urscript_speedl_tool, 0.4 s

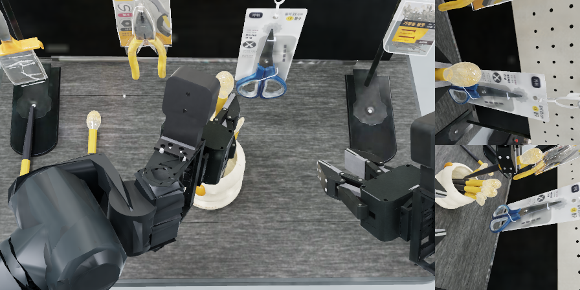R 175 662 319, -49 53 69, 86 18 48, 36. L 23 635 395, 34 40 85, 93 0 -37, 13. Camera 875, 2 88 47, 100 -3 0

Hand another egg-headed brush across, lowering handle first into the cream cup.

speedl(in_tool([0.000, 0.000, 0.000, 0.00, 0.00, 0.00]), a=5) # right
rq_move(166) # right
speedl(in_tool([-0.131, 0.011, 0.043, 0.02, -0.15, -0.01]), a=5) # left
rq_move(255) # left
